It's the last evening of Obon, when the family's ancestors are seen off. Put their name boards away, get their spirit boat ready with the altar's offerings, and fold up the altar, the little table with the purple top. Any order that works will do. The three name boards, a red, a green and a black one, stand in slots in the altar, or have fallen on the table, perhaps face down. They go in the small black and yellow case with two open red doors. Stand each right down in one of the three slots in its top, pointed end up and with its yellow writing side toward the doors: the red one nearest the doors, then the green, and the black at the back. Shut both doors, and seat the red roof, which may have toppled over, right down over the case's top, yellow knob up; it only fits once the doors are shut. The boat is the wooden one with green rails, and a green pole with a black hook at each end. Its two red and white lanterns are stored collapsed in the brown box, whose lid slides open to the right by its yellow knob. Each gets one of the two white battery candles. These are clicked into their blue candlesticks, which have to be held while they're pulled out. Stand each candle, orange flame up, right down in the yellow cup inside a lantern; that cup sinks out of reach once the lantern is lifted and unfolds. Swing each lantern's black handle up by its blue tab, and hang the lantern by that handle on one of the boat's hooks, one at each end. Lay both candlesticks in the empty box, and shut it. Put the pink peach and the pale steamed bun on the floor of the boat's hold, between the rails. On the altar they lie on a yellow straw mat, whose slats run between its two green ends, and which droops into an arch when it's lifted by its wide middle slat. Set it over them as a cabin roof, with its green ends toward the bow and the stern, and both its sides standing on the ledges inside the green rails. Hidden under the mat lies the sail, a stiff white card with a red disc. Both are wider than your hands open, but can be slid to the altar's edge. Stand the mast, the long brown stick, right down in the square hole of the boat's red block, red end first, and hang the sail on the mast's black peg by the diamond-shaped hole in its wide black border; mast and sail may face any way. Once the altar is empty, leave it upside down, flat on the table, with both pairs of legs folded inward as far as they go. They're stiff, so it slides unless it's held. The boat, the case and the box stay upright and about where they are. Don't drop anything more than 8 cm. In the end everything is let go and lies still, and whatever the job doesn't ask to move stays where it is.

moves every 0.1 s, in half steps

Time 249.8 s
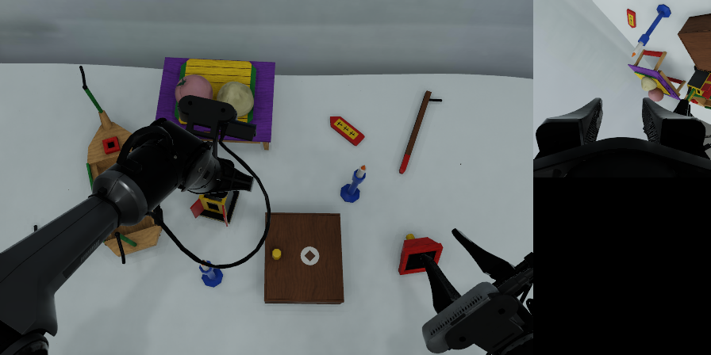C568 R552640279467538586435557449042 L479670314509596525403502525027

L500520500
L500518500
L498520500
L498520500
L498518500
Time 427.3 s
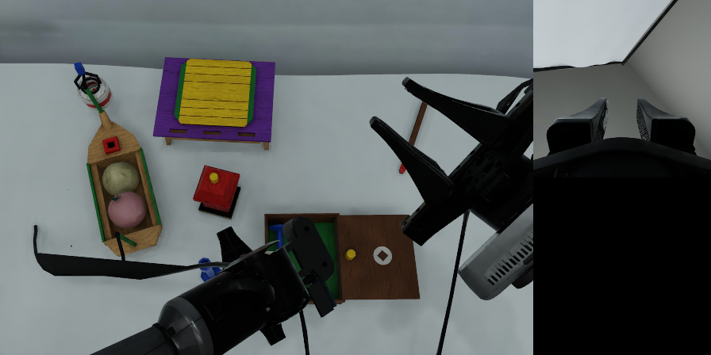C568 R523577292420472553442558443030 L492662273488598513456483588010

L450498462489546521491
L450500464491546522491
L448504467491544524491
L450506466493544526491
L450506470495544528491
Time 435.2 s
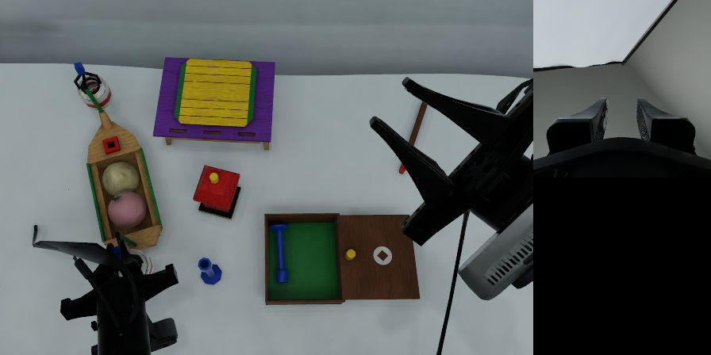C568 R523577292420472553442559443030 L448662286472550582595500533010

L500500500502500500516
L500500500502500500513
hold
hold
hold
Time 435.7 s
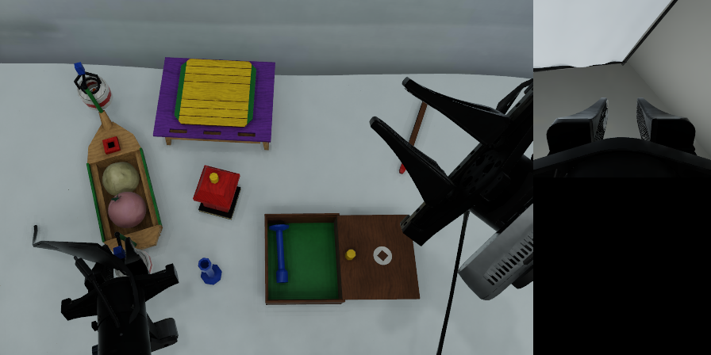C568 R523577292420472553442559443030 L448662286472550582594500533025

hold
hold
hold
hold
hold
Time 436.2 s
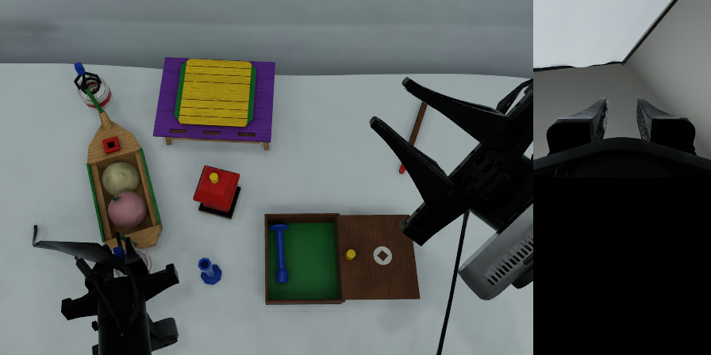C568 R523577292420472553442559443030 L448662286472550582594500533025

hold
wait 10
R486528501494496496500 L507488486
R470554504488490495500 L514478469502502502500
R472554505488492495500 L511478473
R468570506484488493500 L505478472
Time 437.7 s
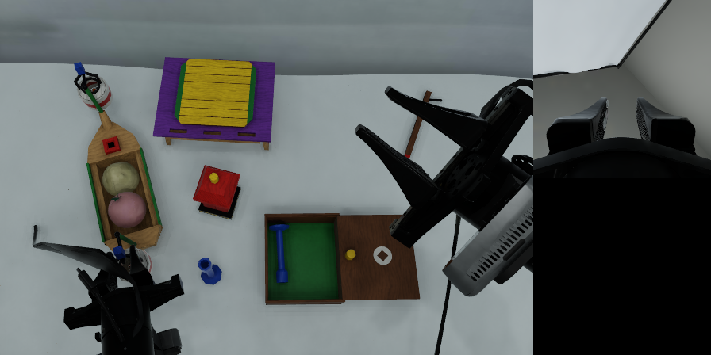C568 R521581293418475552444557440030 L451660283473549583595501531025

R466580504484488491500 L503480472
R460590504480486491500 L504478468500496496500
R458596500478484491500 L499486476498496496500
R458596498480484491500 L495494486496496496500
R460594496480484491500 L496500494
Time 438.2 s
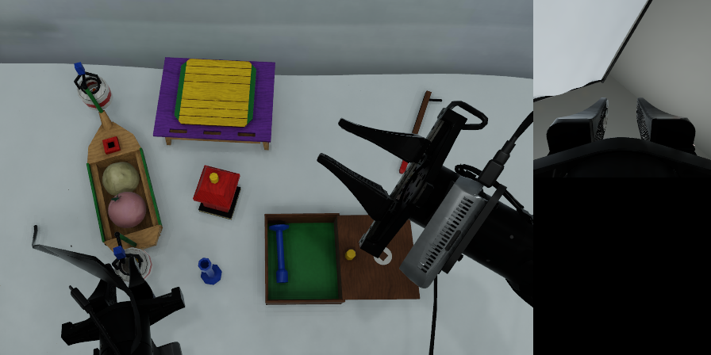C568 R515596294413486548452551429030 L452658278473549583595500531025

R460594494479484489500
R462596492479484489500
R461596490480484491500
R463596488480484491500
R463596486480486491500
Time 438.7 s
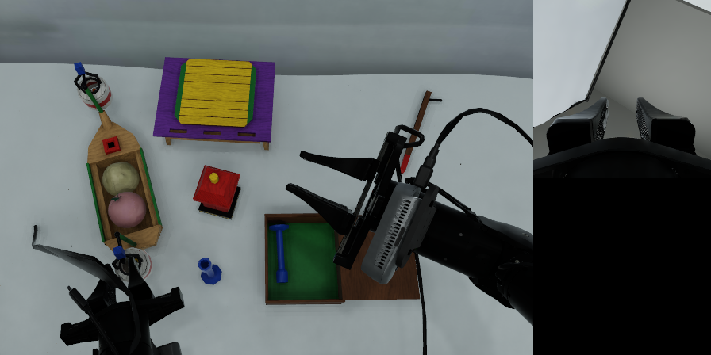C568 R508613294409498541462543418030 L451657278472549583595500532025

R465594486480486491500
R465594484480486491500
R467594482480486491500
R467594480480486491500
R467592478480486493500
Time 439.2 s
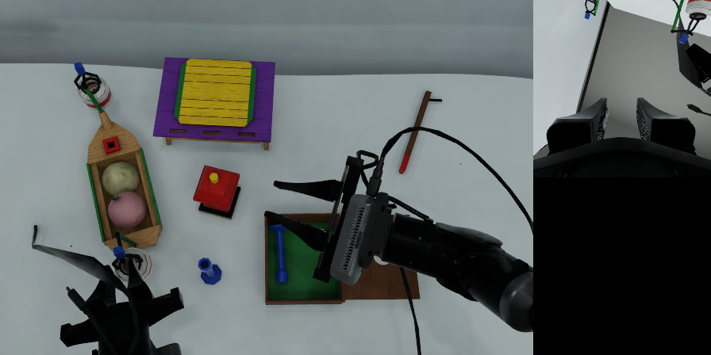C568 R501633292406511533472531409030 L451658278472550582595500532025

R469592476482486493500
R469590476482486493500
R469588476484486493500
R469586476484486493500
R471586475484488493500
